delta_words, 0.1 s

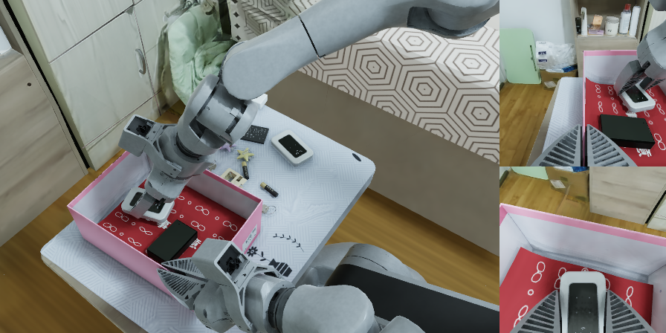R -199 733 510, -47 87 16, 32 1 95, 52. L -128 686 338, -72 52 46, 54 0 84, 4. Camera 787, 0 78 63, 100 0 0

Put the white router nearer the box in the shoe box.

R right 1 down 9 near 1 tipaway 0 close 40 L right 0 tipaway 0 close 4
